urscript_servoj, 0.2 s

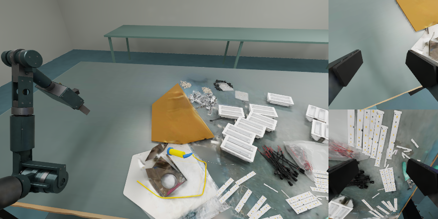R joints 38 32 -72 -80 118 59 88, 416 -671 106, -1 -3 -100, -100 -8 1, 80. L joints -136 -94 95 -101 -12 123 14, 640 373 272, 38 -20 -90, -48 -88 0, 72. Torso joints 104. Base. Camera 102 1 682, 79 1 -61, 1 -100 0
servoj([0.6580, 0.5671, -1.2536, -1.4036, 2.0578, 1.0279, 1.5413]) # right
rq_move(0) # right
servoj([-2.3691, -1.6430, 1.6548, -1.7659, -0.2023, 2.1423, 0.2372]) # left
rq_move(25) # left
set_torso([0.104])
set_base([0.000, 0.000, 0.0000])

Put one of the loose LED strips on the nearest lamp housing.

servoj([0.7137, 0.5606, -1.3575, -1.4178, 2.1067, 0.9813, 1.5607]) # right
rq_move(28) # left
set_base([0.000, 0.000, -0.0007])
